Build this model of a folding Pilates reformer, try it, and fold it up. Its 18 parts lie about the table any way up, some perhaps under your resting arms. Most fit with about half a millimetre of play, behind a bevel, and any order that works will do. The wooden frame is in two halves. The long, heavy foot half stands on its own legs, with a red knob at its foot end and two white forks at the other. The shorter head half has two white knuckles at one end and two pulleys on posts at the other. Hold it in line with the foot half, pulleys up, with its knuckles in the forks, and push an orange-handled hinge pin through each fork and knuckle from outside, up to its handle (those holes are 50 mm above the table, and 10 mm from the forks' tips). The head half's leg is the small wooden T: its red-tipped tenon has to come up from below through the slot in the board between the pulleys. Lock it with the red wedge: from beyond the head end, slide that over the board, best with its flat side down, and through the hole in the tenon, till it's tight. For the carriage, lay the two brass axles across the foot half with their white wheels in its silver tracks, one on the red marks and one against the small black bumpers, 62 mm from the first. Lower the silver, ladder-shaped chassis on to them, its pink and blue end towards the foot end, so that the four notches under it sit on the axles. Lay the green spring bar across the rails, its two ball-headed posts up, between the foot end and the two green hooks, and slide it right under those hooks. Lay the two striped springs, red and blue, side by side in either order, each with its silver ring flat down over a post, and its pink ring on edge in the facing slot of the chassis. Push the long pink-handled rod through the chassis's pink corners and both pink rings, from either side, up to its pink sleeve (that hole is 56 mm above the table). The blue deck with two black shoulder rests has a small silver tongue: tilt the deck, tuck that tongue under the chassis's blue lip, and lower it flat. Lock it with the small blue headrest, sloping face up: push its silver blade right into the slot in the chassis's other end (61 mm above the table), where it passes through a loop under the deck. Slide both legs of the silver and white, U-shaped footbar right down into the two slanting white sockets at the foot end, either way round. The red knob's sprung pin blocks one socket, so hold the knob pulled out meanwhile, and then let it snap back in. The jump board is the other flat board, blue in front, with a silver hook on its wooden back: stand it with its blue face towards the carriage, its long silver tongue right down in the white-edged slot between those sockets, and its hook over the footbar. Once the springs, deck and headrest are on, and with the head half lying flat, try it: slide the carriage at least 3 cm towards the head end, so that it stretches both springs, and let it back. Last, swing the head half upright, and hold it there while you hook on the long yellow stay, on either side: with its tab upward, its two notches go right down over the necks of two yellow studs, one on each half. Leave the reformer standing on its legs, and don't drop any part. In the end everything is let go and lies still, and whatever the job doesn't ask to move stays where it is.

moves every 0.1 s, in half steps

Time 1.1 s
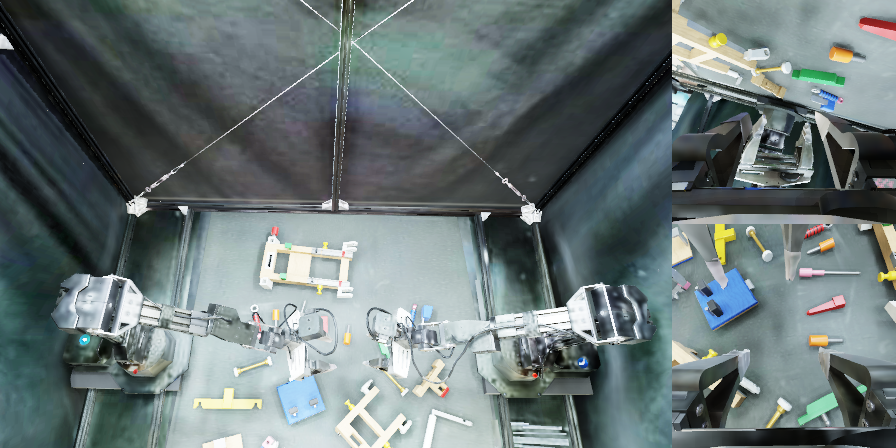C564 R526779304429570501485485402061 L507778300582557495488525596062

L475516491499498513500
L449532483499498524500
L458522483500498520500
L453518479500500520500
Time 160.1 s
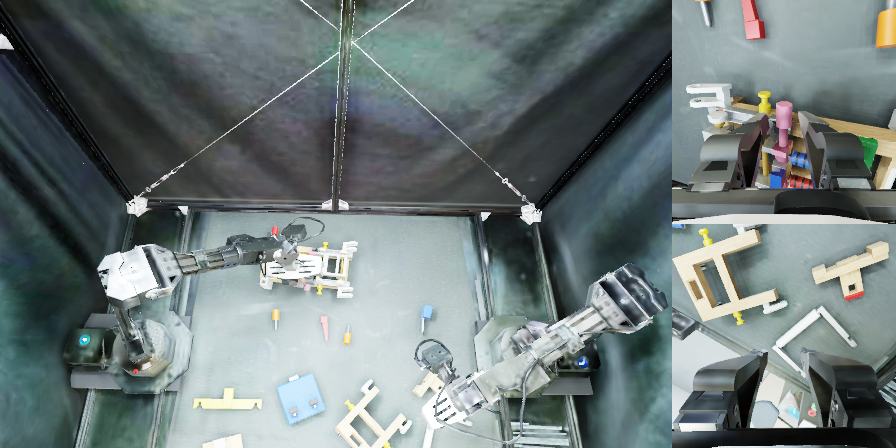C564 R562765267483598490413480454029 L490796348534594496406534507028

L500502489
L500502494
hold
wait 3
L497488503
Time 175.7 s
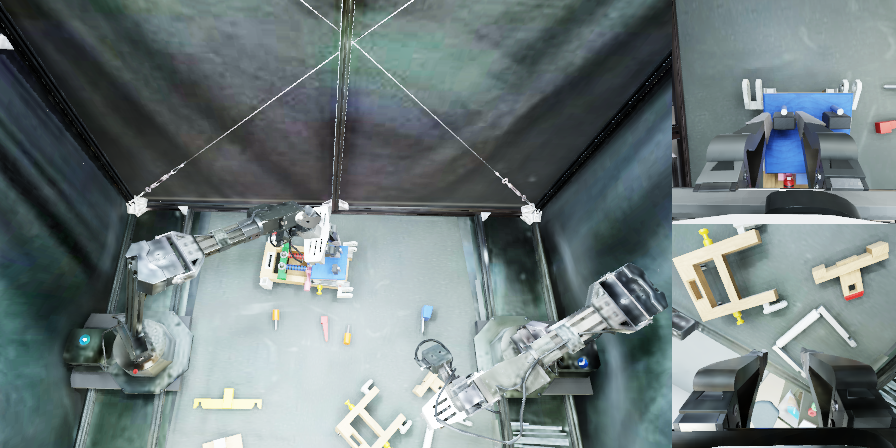C564 R562765267483598490413480454029 L510782368543590496491500400022

L504514501500500514490
L506516500500500514490
L506518500500500514490
L506516500501500513490
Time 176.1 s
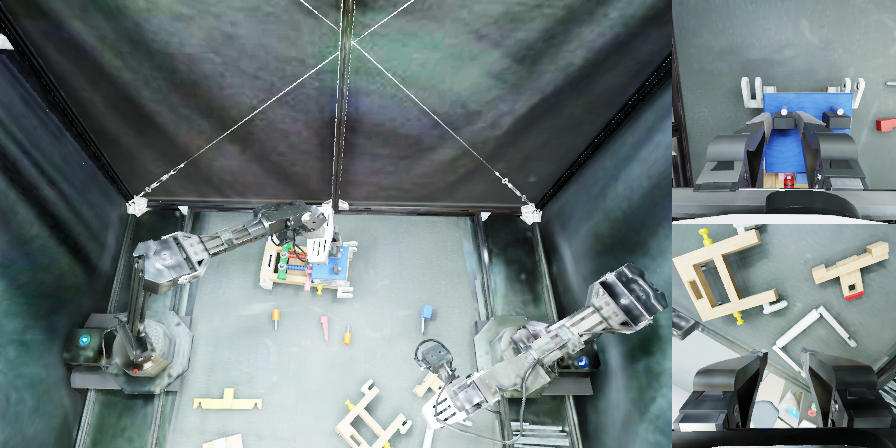C564 R562765267483598490413480454029 L510783368537593496491500400022

L506518500501500513490
L504516499501500513490
L504518499500500514490
L507516499501500513490
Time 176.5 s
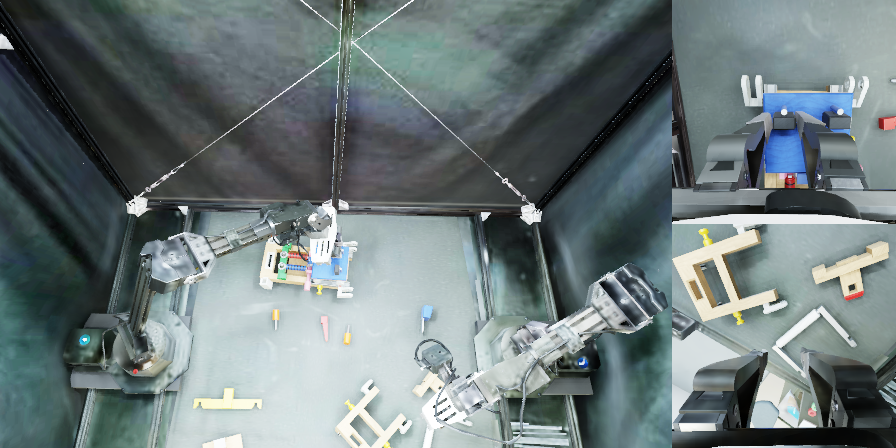C564 R562765267483598490413480454029 L511784368531595497491500400022

L506518497500500511490
L506516497500500508490
L504514499
L504512499
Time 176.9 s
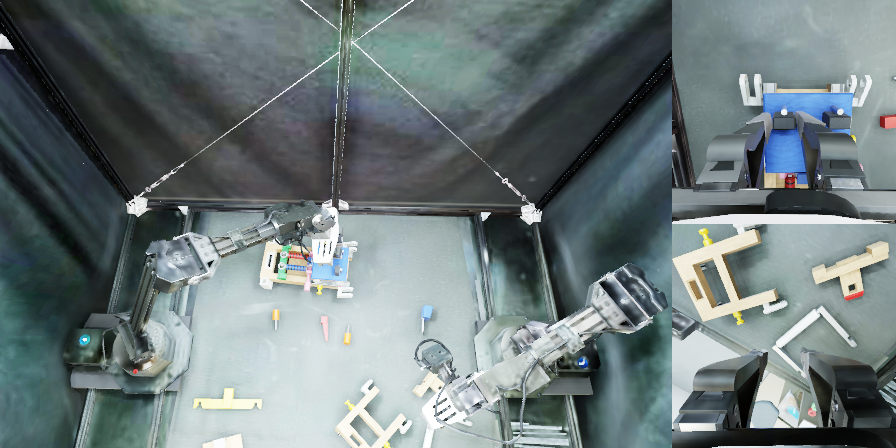C564 R562765267483598490413480454029 L511785368528596497491500400022

L503510497
L504510499
L504510499
L504510499
L503508497
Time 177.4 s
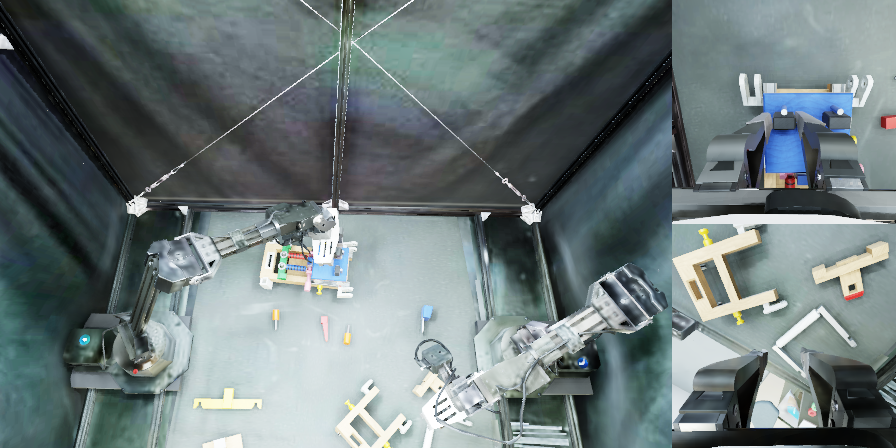C564 R562765267483598490413480454029 L511786368527596497491500400022

L503506497
L503506497
L503504497
L500506497
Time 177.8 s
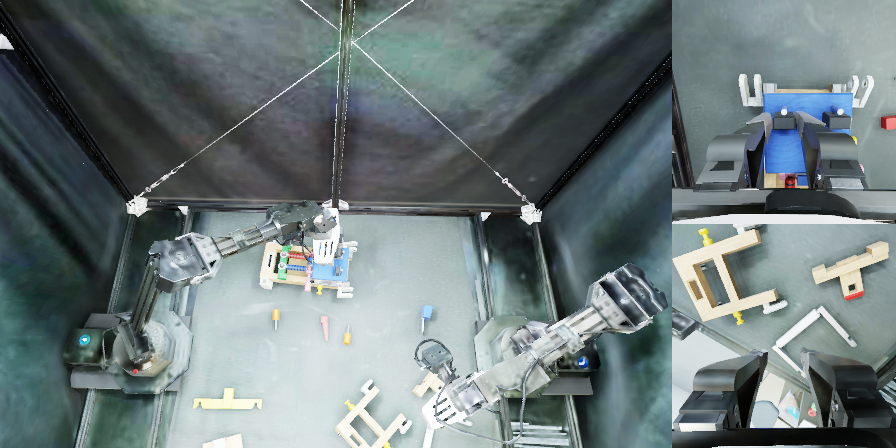C564 R562765267483598490413480454029 L511786368527596497491500400022

L500504497
L500504497
hold
L500504497
hold
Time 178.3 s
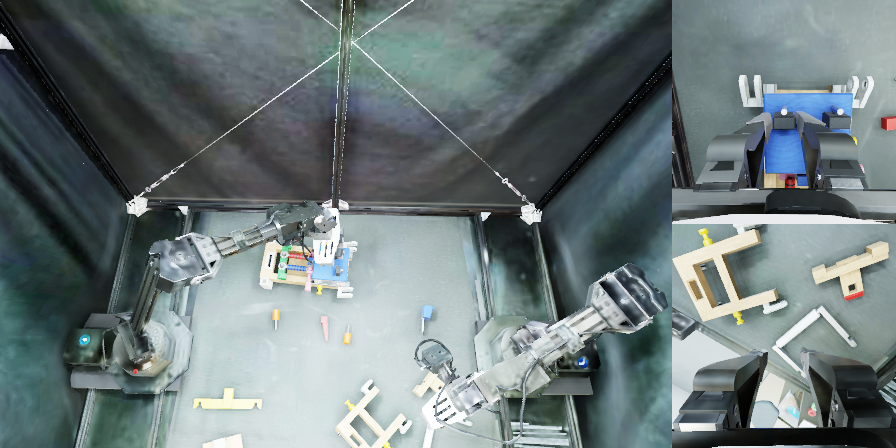C564 R562765267483598490413480454029 L511786368527596498491500400022

L499504499
hold
L499502496
L499504499
L500500500
hold
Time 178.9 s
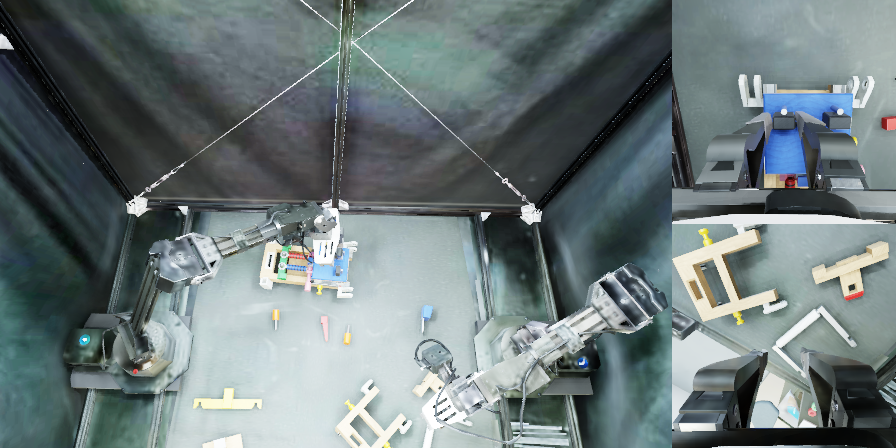C564 R562765267483598490413480454029 L511786368527596498491500400022

hold
hold
hold
hold
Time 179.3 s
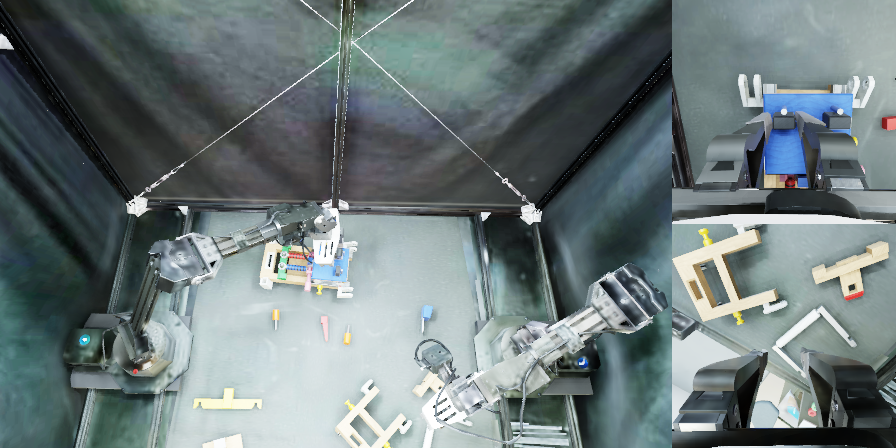C564 R562765267483598490413480454029 L511786368527596497491500400022

hold
L503494503
L503486506
L503488506500500500515
L503488506501500499515
L503488506503500497511
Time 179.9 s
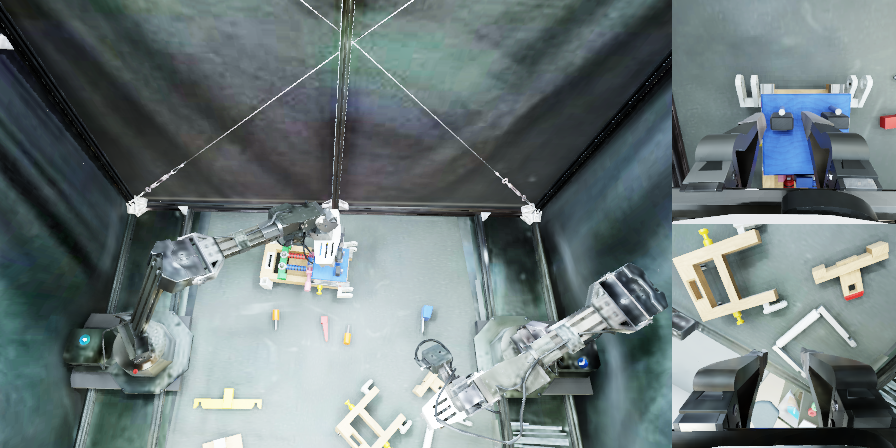C564 R562765267483598490413480454029 L511787367526597496490499400034

L501486510
L501486510
L500486511
L500486511
L501488510
L501486507
L500488506
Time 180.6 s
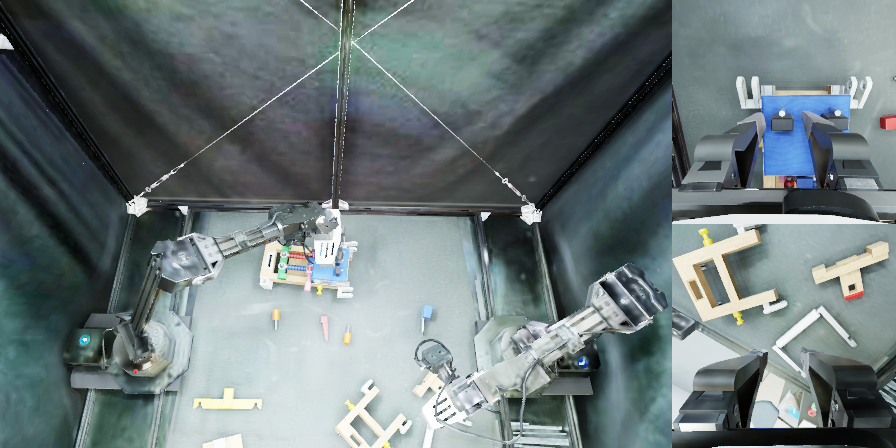C564 R562765267483598490413480454029 L512786368526596497490500400035

L500490506
L500494506
L499498504
hold
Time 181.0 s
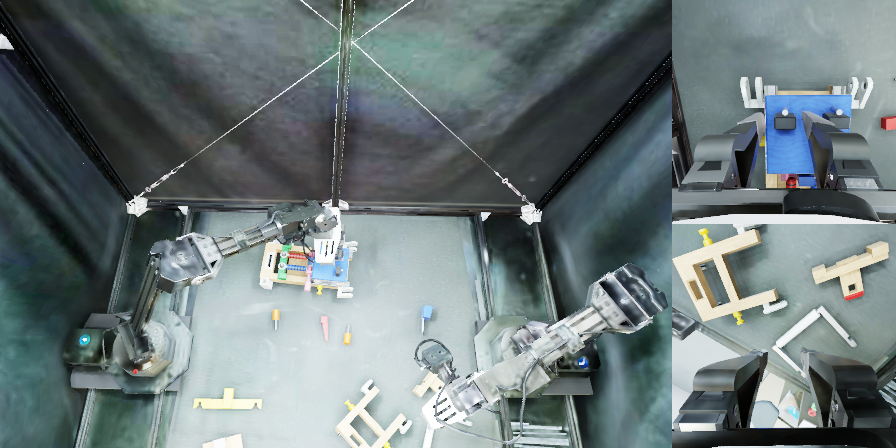C564 R562765267483598490413480454029 L512785368527596498491500400035

hold
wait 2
R500516480504484499500 L496490496
R501534459507470496500 L489482494
R504546442511458494500 L484470496
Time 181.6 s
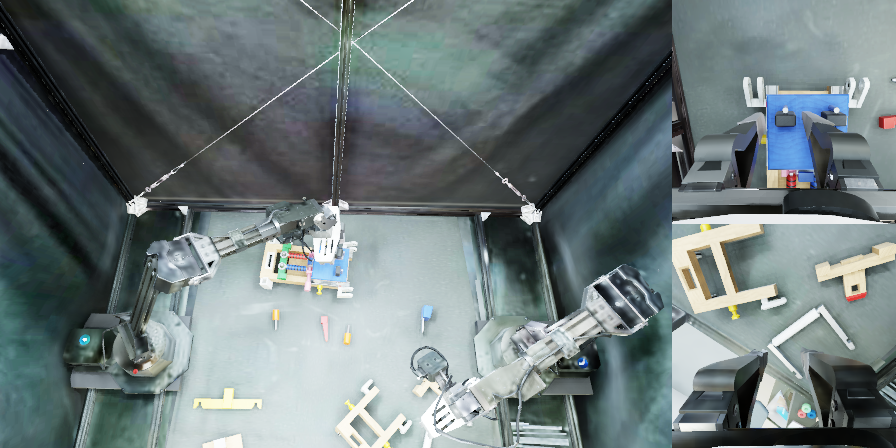C564 R563771262487599492420484442029 L511781368528596498491501400035

R503550435511456494500 L482464496
R506550435510456496500 L480466497
R507550436510458496500 L484466499
R513552436508456497500 L490476499
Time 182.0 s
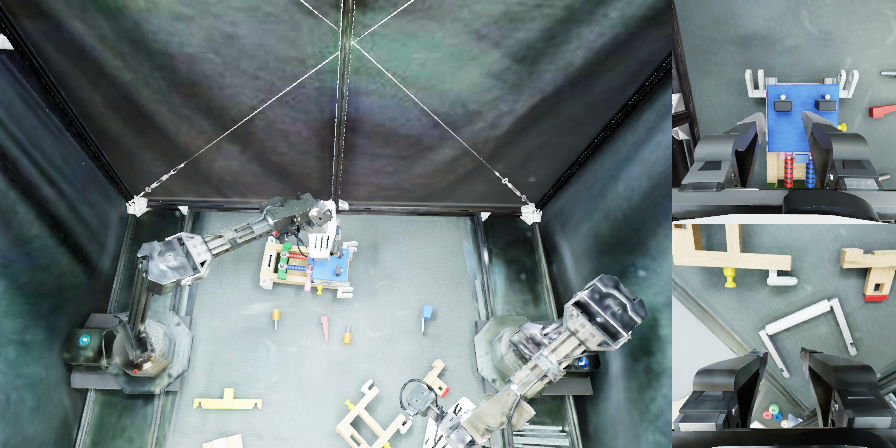C564 R565779253492600495435491425029 L509776368527596498491500400035

R517552438508456497500 L494490500
R520554441508456497500
R521550445508460497500
R514534460506472497500 L499504499
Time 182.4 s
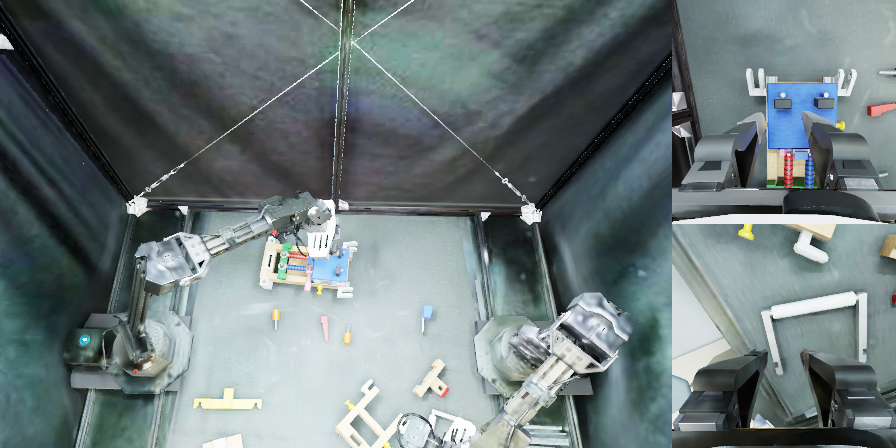C564 R569789244495600499455497411029 L508775368527596498491501400035

R513530467504478499500
R511528472503480500500
R513526473503480500500 L500504497
R511522477501482499500
